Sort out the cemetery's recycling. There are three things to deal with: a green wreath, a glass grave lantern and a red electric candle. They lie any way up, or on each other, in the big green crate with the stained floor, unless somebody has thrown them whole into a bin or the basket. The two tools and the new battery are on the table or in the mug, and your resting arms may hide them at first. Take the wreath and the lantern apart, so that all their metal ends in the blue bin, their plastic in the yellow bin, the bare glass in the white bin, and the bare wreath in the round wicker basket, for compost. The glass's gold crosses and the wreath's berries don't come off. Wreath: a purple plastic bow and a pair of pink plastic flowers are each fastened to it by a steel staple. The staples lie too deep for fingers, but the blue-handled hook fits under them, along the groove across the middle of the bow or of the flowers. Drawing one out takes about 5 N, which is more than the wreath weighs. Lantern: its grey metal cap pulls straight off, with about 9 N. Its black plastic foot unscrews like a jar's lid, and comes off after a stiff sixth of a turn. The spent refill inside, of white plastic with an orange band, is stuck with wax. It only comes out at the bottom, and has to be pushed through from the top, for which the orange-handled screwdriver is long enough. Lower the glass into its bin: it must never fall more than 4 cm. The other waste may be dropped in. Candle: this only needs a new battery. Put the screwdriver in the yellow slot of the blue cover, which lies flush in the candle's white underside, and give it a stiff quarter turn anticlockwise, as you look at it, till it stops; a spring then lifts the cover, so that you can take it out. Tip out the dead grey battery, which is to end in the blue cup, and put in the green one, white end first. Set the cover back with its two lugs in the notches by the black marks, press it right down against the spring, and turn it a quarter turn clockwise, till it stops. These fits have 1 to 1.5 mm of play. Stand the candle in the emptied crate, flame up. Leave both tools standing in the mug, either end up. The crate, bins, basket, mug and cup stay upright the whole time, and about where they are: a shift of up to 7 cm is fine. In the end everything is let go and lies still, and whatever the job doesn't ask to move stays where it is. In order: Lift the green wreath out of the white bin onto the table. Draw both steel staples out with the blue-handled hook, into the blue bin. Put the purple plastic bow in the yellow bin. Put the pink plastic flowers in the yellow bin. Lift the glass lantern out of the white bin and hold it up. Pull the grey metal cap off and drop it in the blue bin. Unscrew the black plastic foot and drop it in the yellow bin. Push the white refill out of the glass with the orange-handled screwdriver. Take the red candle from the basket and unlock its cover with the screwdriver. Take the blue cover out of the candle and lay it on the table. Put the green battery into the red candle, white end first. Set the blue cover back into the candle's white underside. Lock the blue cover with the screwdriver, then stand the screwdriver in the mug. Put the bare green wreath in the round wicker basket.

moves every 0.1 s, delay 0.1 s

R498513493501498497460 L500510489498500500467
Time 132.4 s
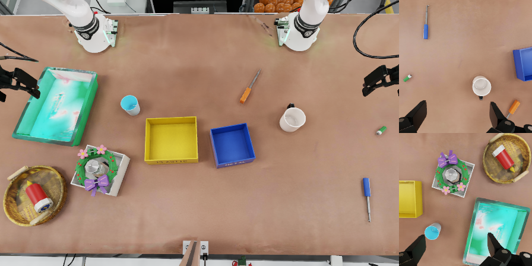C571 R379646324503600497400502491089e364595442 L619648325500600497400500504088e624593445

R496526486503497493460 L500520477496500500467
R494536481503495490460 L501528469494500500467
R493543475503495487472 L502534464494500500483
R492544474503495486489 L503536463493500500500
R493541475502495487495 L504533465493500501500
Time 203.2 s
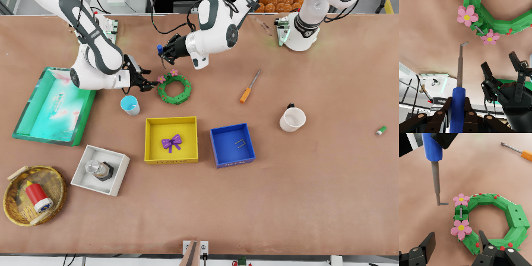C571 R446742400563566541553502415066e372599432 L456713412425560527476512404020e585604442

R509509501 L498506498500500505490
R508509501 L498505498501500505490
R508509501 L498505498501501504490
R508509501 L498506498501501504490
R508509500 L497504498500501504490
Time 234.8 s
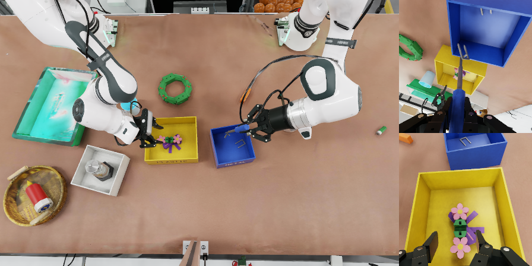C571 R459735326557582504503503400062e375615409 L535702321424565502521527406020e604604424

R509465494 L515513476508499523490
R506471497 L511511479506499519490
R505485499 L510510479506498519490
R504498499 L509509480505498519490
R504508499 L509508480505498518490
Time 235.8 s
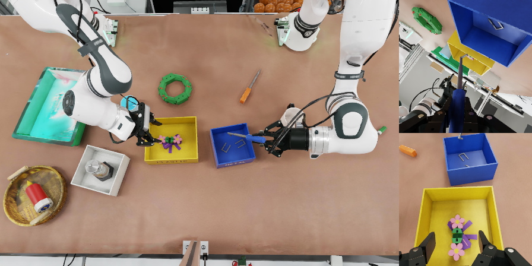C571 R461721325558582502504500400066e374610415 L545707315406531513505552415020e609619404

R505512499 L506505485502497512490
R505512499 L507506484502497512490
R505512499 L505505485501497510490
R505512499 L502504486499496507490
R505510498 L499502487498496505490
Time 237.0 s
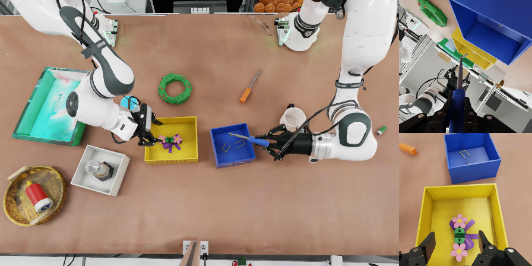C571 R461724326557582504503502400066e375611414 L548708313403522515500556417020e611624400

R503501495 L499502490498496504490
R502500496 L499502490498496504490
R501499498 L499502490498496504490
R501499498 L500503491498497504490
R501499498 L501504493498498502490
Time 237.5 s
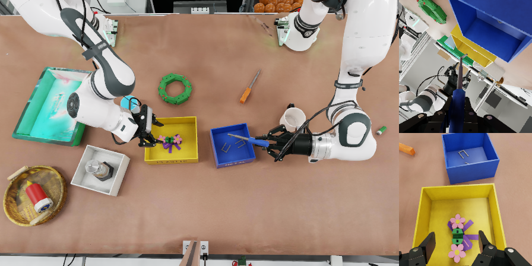C571 R462725325557582503503502400066e375612413 L548707312403519513500556417020e611624399

R501499498 L501503495
R501499498 L500501496
R501499498 L499499497
L499500498
hold
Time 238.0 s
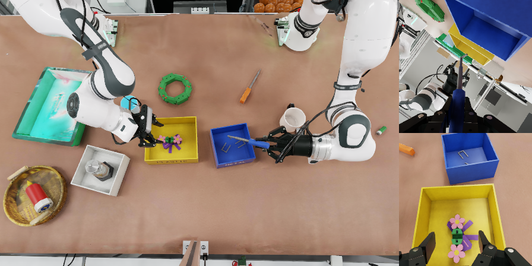C571 R462725325557582503503502400066e375612413 L548708311402518512500555417020e612625398

hold
hold
hold
R487498507500502499512 L512500503499503496490
R473497514499505497512 L524499508499507493490
R461495521499507496512 L534499513498511489490
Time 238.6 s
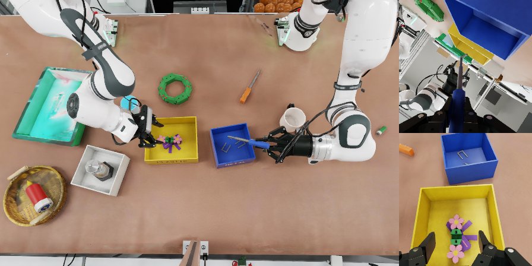C571 R461725324558582502502501400071e375611413 L548708310403519512500555416020e612625398

R450492526498507494500 L542496517498514487490
R445488530498507494500 L545494520499515486490
R446486530497507494500 L543493520499514486490
R446486525497508494500 L543493521500514486490
R447488520496509494500 L543493522500515485490
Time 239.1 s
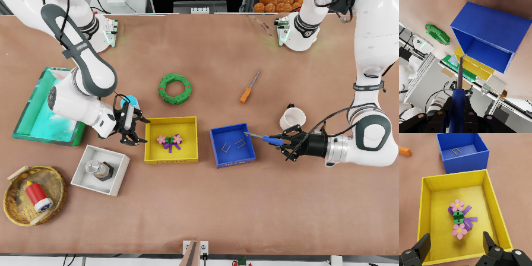C571 R446725327563578496492501400078e369606419 L562708314409533525495551414020e615625398

R450489516496509494500 L542492523500514485490
R450490510496509494500 L542492522500514485490
R450490506497509494500 L543491522500514485490
R451490503497509493500 L544491522500514485490
R451490502497509492500 L545491522500514485490
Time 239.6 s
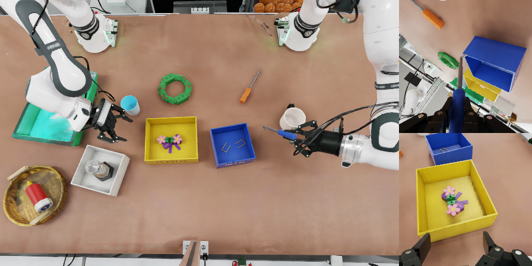C571 R428723327566574485479499402078e365602425 L576708320420547538490551415020e617624398

R450491501496509491500 L546491522499514486490
R451491500496509491500 L546491522499514486490
R451491499496509491500 L546491522499515486490
R452492498496509492500 L547490522499515485490
R454492498496509492500 L546490522499514485490
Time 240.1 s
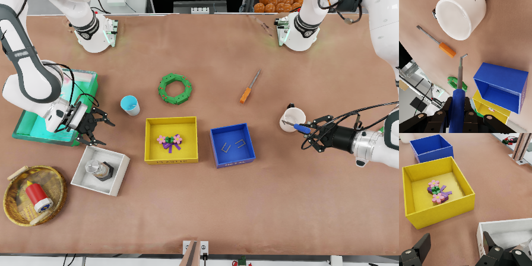C571 R409724322569568476467499405078e360601426 L591707325435559548484551415020e618623399

R457495494495509492500 L534490517500510489490
R460498489495509491500 L522491514501506492490
R464501486495508492500 L513493511501504495490
R469506479496508492500 L510494511501503496490
R472509470495508491500 L510494510501503496490
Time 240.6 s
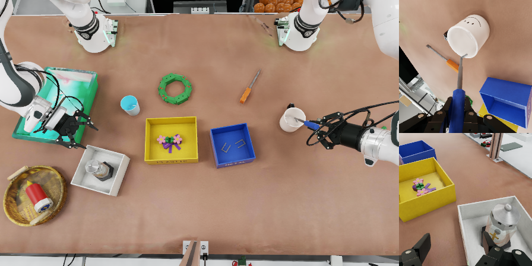C571 R393724318570563466457500410078e355602425 L598706327444565552481551416020e618623399

R475510464495508491500 L510494510501503496490
R480512462495507492500 L510494510501503496490
R484512464495506492500 L510494510501503496490
R489509467495505493500 L510494510502503496490
R492506472495504494500 L510494510502503496490
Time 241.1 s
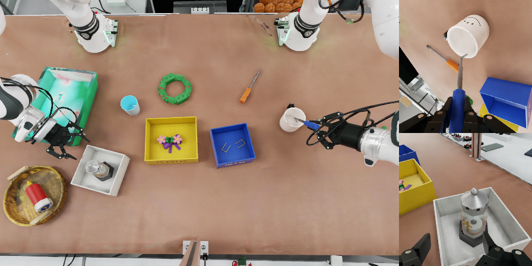C571 R384730307570558459449501414078e349608417 L599706327445565552480551416020e618623399

R498504478495503495500 L508494508501502496490
R502501483495502496500 L506495507501502497490
R505500487495502497500 L506495507501501497490
R507499489496502497500 L506495506501501497490
R509499490496501497500 L506495506501501497490
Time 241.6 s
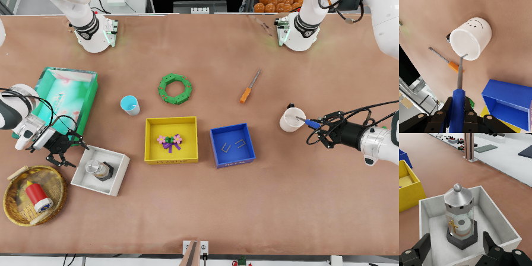C571 R383734301571556457447502415078e347613412 L599706328446565553480552417020e618623399

R509499490496501498500 L506495506
R509500490496502498500 L506495506
R507499492496502498500 L506495506
R505498493496502498500 L504495505
R503497494496502499500 L502496504
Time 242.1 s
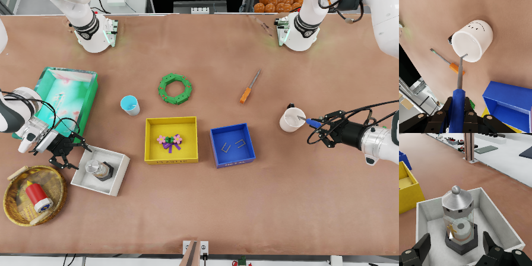C571 R385735299572555458448503415078e347615410 L600705329447566554480552417020e618623399

R502496495496502499500 L501498503
R502496495496502499500 L500500502
R502496496496502499500
R502496496496502499500 L499501502
R502496496496502499500 L499501502
R502496496496502499500 L499501502
R502496496496502499500 L499501502
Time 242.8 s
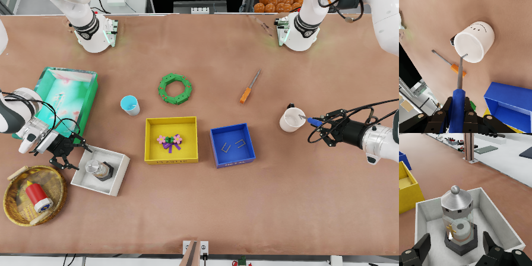C571 R386735299572555457447503415078e347615409 L601704329448566554480552417020e617622400

R502497497497501499500
R501498499
hold
R498498500
R498498500
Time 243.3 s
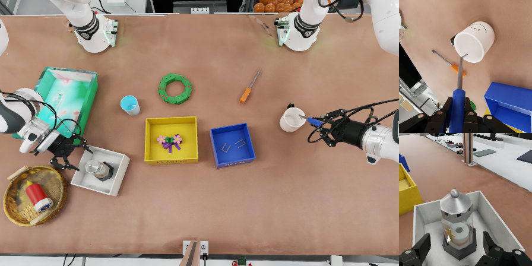C571 R387735298572553455447501415078e347615409 L601704329448566554480553417020e617622400

R498498500
R498498500
R498498500
R499498500
R499499501
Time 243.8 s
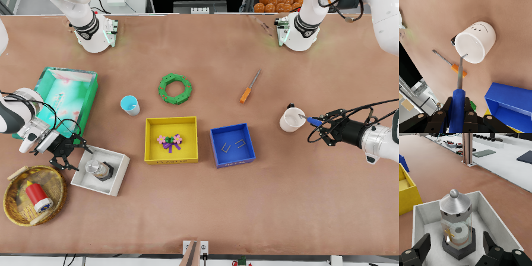C571 R386734298572553455447501415078e347615409 L601704330448566555480553418020e617622400

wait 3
R501500502
hold
hold
R503502501500501500500
R505504500
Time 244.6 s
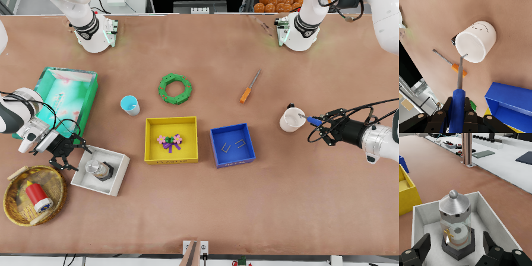C571 R386734298572553455446500416078e346615409 L601704330448566555481553418020e617622400

R506505500
R506506499501502501500
R507507498
R506506498
R507507497500502501500
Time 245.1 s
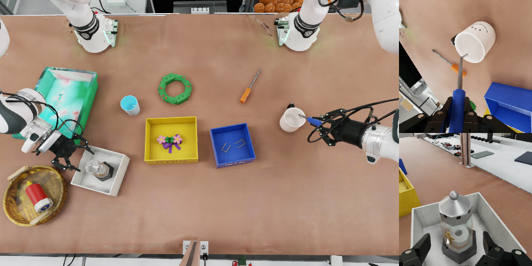C571 R388735297571552453445501417078e347616409 L601704330448566554481553417020e617622400

R507507496
R507507496
R508508496
R508508494
R507507493
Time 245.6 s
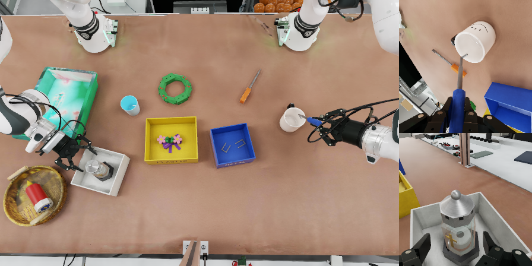C571 R390737297571552452444501417078e347616408 L601704330448566554481553417020e617622400

R507507491
R508507490
R507506489
R508507489
R508507489
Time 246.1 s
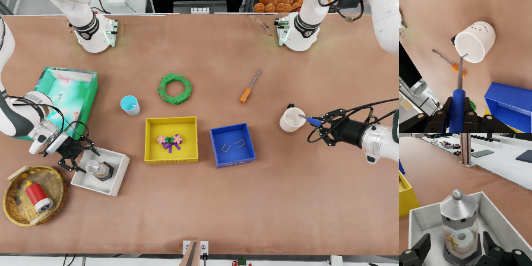C571 R392738296571552452444501417078e347618406 L601704330448566554481553417020e617622400

R507507489
R507507489
R507507489
R507507489
R508507489
